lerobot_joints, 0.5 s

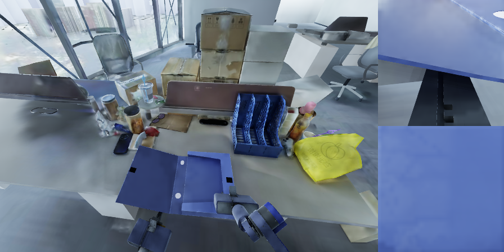R joints -67 84 55 -114 -22 77 40, 523 -179 43, 67 -6 -74, -8 -100 1, 54. L joints 63 78 -22 -69 101 50 -126, 472 127 -5, 95 -29 -9, -29 -96 0, 0. Base. Camera 214 0 741, 74 0 -67, 0 -100 0
{"right_j1.pos": -67.2, "right_j2.pos": 84.1, "right_j3.pos": 54.6, "right_j4.pos": -113.5, "right_j5.pos": -22.4, "right_j6.pos": 77.4, "right_j7.pos": 39.7, "right_grip.pos": 65, "left_j1.pos": 62.8, "left_j2.pos": 78.3, "left_j3.pos": -22.0, "left_j4.pos": -68.6, "left_j5.pos": 101.0, "left_j6.pos": 50.3, "left_j7.pos": -125.9, "left_grip.pos": 0, "forward.pos": 0.0, "left.pos": 0.0, "turn_left.pos": 0.0}

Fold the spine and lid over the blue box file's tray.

{"right_j1.pos": -69.4, "right_j2.pos": 85.2, "right_j3.pos": 52.8, "right_j4.pos": -114.9, "right_j5.pos": -26.8, "right_j6.pos": 79.2, "right_j7.pos": 42.4, "right_grip.pos": 16, "left_j1.pos": 62.9, "left_j2.pos": 78.0, "left_j3.pos": -22.7, "left_j4.pos": -70.7, "left_j5.pos": 99.6, "left_j6.pos": 48.9, "left_j7.pos": -123.7, "left_grip.pos": 0, "forward.pos": -0.2, "left.pos": -0.1, "turn_left.pos": 0.0}
